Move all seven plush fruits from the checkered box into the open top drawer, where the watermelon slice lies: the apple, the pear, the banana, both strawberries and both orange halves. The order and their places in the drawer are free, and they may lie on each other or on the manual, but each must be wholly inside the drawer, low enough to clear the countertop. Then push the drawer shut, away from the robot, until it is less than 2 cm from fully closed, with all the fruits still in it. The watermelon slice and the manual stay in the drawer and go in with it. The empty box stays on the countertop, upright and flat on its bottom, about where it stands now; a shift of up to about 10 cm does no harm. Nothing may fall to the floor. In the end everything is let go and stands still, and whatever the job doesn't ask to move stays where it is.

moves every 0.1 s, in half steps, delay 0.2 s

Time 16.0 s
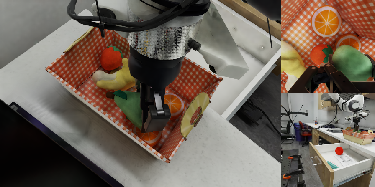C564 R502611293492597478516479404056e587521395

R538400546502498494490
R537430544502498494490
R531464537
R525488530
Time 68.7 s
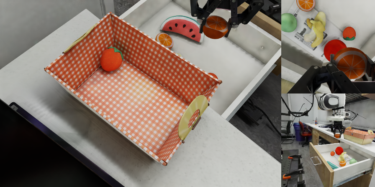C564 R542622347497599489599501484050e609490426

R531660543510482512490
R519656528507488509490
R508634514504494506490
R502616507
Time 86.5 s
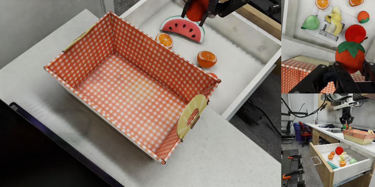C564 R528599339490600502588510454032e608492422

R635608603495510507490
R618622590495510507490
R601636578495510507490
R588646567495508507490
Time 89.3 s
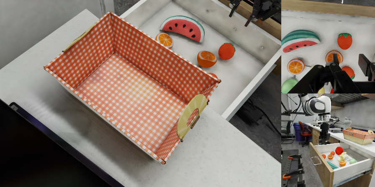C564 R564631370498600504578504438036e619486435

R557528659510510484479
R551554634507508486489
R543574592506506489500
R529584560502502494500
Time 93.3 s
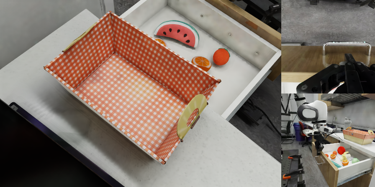C564 R562646393501600502573501432000e613487434

R427522403485500512500
R424524400483500513500
R423524397483500513500
R426526400483500511500
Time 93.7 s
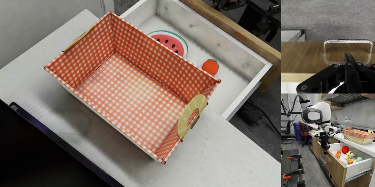C564 R553646383493600495573501432000e607490429

R424526400483500511500
R425528398483500513500
R427528403483500511500
R426530400483500511500
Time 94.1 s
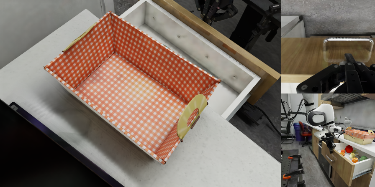C564 R543647373486598487573501432000e602493424

R424532400483500511500
R427532403483500511500
R426534400483500513500
R425534398483500513500
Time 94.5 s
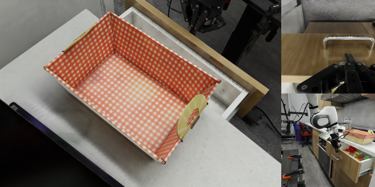C564 R534647363480596480573501432000e596497419

R429534404483502511500
R428536401483502511500
R427536398483502511500
R436536408484502509500
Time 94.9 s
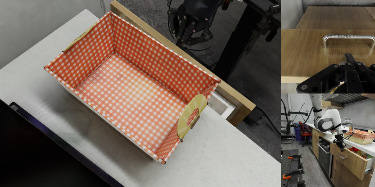C564 R524647353473592473573502432000e590502415

R434536408483500511500
R435538406483500511500
R437538411486500510500
R441538412487500506500
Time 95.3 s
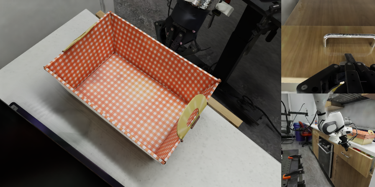C564 R515648343467588467573502432000e585508410

R451536424490502503500
R463534433
R478534449
R489532460
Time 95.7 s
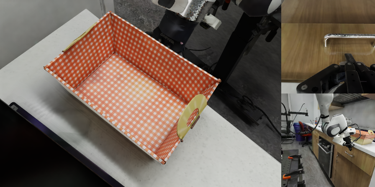C564 R507648335463585462573502432000e581514407

R500500500500500500500
R500500500
hold
hold
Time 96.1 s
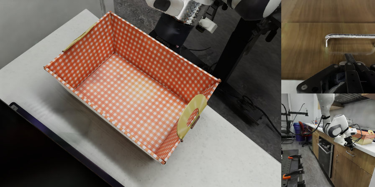C564 R505648334462584462573502432000e580515407

R506504496
R507506492
R507506492
R519506505
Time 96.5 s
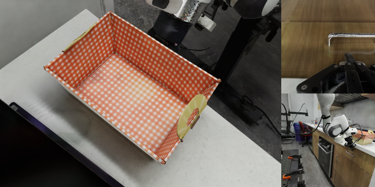C564 R504648334462584462573502431000e580515407

R530506517
R550494538501500498540
R567484556501500498540
R569478562501500498540
R568450563501500496540
R566426563501500496540
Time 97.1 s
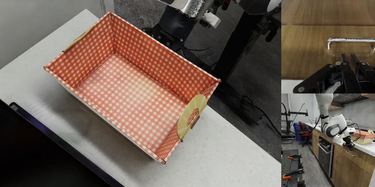C564 R508647338461584462573503432017e582512409

R558414556501500496540
R556414550501500496540
R549436541502500494540
R543458535503502492530
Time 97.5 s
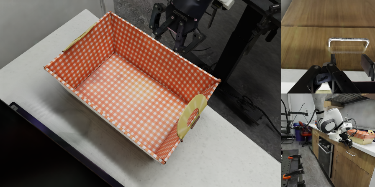C564 R514637344460583461573503432053e588504415

R533482527503502492521
R525498518503504492512
R519506511501504492500
R517510506501504492500
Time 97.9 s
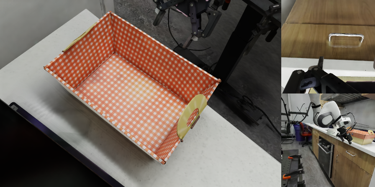C564 R517629348460583461574504433087e594497421

R515510506501504492500
R513510505501504492500
R511508504500502494500
R508504503
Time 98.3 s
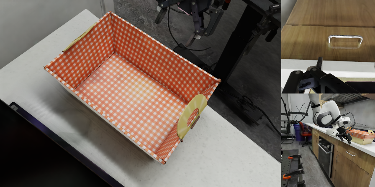C564 R518629349461583461574503432088e595497422

hold
hold
hold
hold
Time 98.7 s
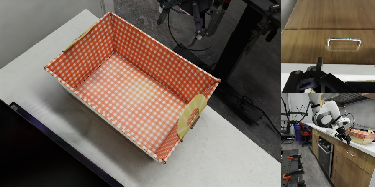C564 R520630350462584461573502432088e595496422

hold
hold
hold
hold
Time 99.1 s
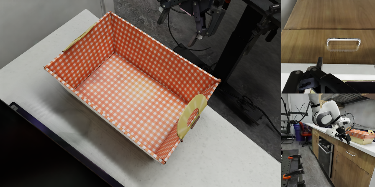C564 R520630349462584461573501432088e595496423

hold
hold
hold
hold
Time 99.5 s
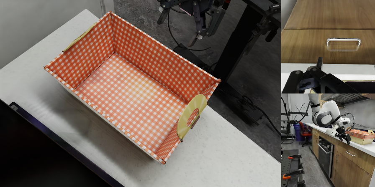C564 R520630349462584461573501432088e595496423

hold
hold
hold
hold
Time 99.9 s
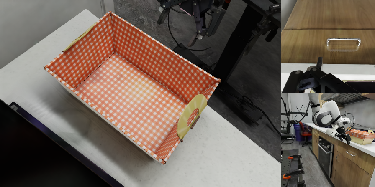C564 R520630349462584461573501432088e595496423

done
